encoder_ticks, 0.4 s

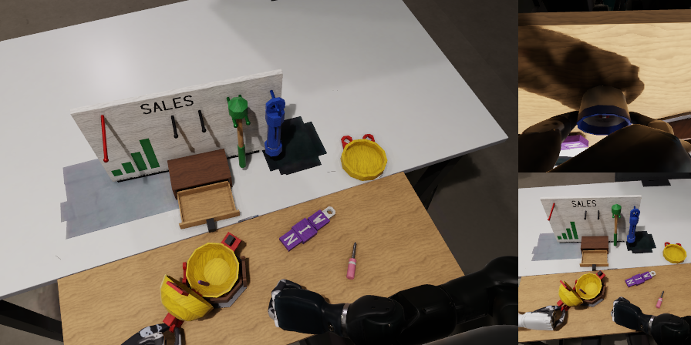R joints -42 -36 77 -33 -89 -2 39, 327 -32 19, 49 3 -87, -5 100 0, 44, tips -31 78 171, -33 141 178, -32 98 117, -52 101 114, -69 103 109. L joints -23 60 -54 4 123 16 65, 325 190 28, 67 -66 -34, -70 -72 2, 7, tips -7 95 171, -7 128 182, 6 98 122, 25 101 123, 44 103 122. Camera 141 72 862, 48 -13 -87, -25 -97 0
1571,1641,2927,1669,1035,2025,2491,44,-31,78,171,-33,141,178,-32,98,117,-52,101,114,-69,103,109,1782,2728,1433,2089,3449,2231,2782,7,-7,95,171,-7,128,182,6,98,122,25,101,123,44,103,122

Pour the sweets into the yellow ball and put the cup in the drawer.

1560,1640,2921,1652,1050,2023,2510,0,-31,78,171,-33,141,178,-32,98,117,-52,101,114,-69,103,109,1780,2737,1438,2069,3447,2204,2774,0,-7,95,171,-7,128,182,6,98,122,25,101,123,44,103,122
